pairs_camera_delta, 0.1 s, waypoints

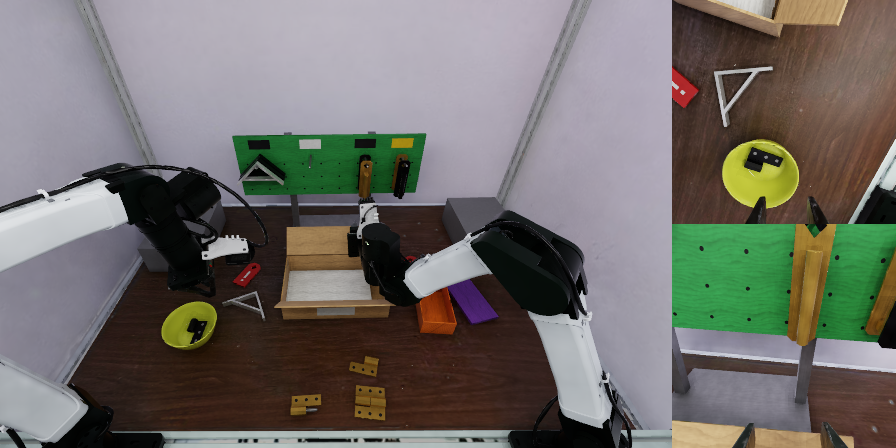R 71 -1 799, -9 -57 82, 99 -10 3, 39. L -243 121 603, 16 71 68, 33 62 -72, 24. Camera 664, 0 -77 -63

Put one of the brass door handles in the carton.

R: position x=+10 y=-45 z=-10 rotation rx=+13.2 ry=-0.3 rz=+4.1 grip=-1 | L: position x=+0 y=+0 z=+0 rotation rx=+0.3 ry=-0.4 rz=+0.0 grip=-1
